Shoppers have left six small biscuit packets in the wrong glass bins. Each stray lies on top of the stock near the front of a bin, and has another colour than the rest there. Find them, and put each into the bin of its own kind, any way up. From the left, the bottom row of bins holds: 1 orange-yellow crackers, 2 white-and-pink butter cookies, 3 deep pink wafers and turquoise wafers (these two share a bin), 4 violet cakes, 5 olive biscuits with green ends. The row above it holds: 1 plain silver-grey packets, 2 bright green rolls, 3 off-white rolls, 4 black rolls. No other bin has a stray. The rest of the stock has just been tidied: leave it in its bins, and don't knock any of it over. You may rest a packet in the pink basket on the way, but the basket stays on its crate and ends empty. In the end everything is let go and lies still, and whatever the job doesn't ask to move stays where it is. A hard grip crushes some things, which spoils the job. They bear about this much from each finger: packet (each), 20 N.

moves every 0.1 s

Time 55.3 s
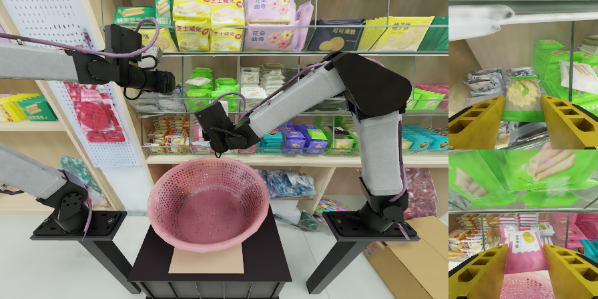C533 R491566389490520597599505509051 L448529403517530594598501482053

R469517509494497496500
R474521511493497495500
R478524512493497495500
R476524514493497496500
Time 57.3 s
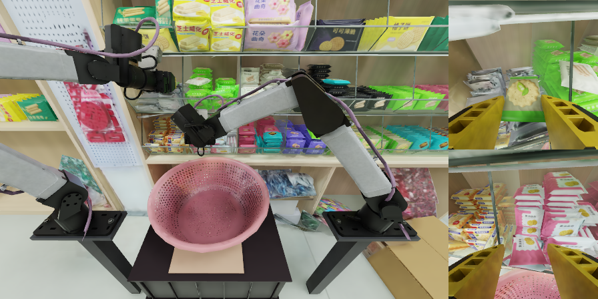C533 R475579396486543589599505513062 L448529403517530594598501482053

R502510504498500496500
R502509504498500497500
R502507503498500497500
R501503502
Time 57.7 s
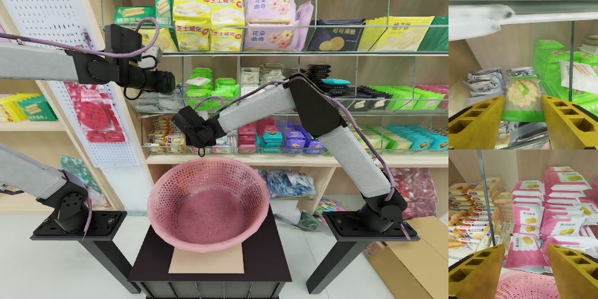C533 R476582397488545589599502513061 L448529403517530594598501482053

hold
hold
hold
hold
R500494488
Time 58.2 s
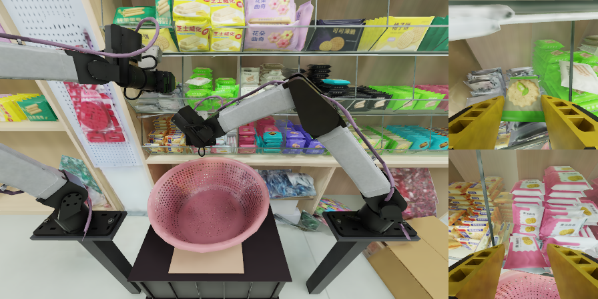C533 R476582397488545588599502513061 L448529403517530594598501482053

R501489477
R506482467499494500500
R511473459497489500500
R511469467498489502500
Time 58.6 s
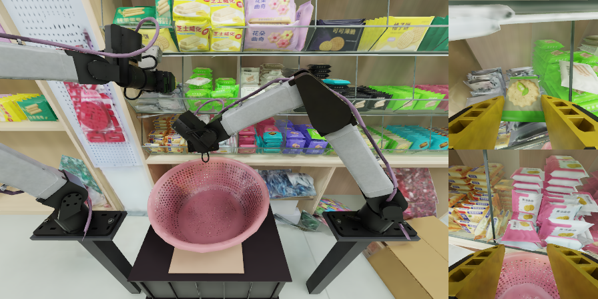C533 R479584389485550586598497518061 L448529403517530594598501482053

R509460476498485505500 L497493492502503500500
R510463481498481504500 L494487485504507500500
R515470480497476501514 L493479473507514499500
R513469481498472502514 L494470464510520497500
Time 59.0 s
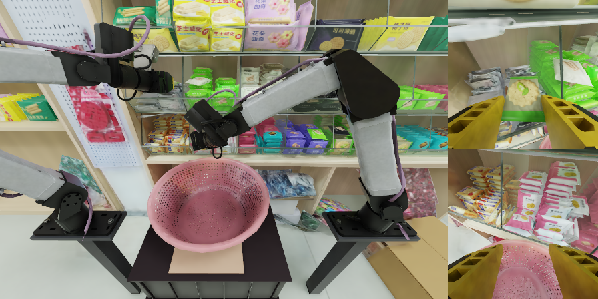C533 R484578382471554579594498535070 L447527397524528593597501474053

R513468485499471503507 L504474462510524497500
R514467488500470504500 L514483464509526498500
R513468487502470505508 L528497468506528500500
R513469486503469505509 L535503471505529500500
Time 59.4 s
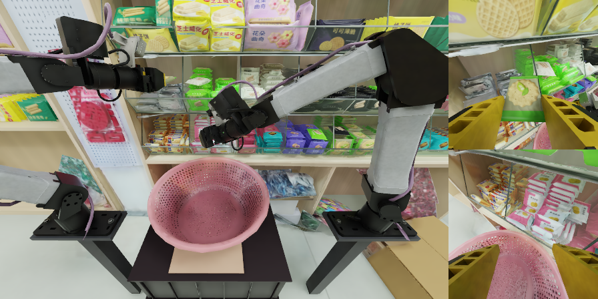C533 R491573379453557567582500557080 L449524387545521587588501453053

R513471484505468506505 L540504472505530499500
R513471484506468507500 L543501472505531498500
R513472484506468509500 L545501473505530498500
R512471483507469510500 L545503475504529498500
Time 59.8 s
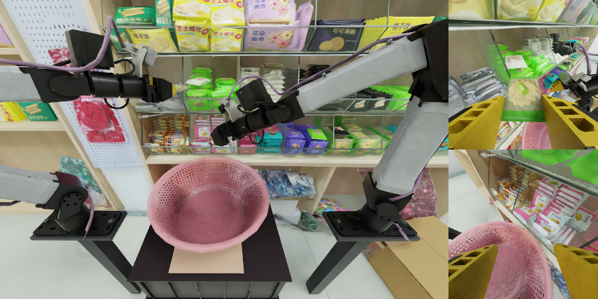C533 R498569377436556552564502577082 L461529379567522571572501431053

R507474485507475509500 L534502482504522498500
R506475483507476509500 L532506484503521499500
R508477483507476510500 L533507484503522499500
R509480484506480509500 L531505486504520499500
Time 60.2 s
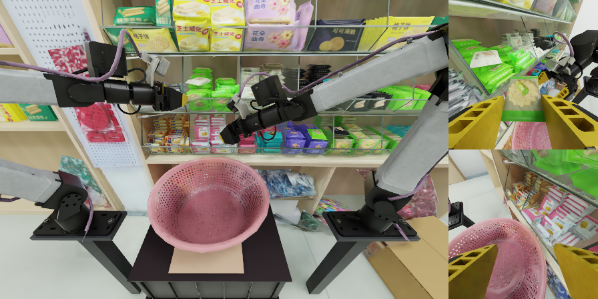C533 R502566375424551540548504587082 L471535375579525555557500418053

R511478485507480510500 L532510485503521499500
R511476483507478512500 L533511485503522499500
R511478484507480511500 L530507486504520499500
R514478483507479512500 L531511486504521499500
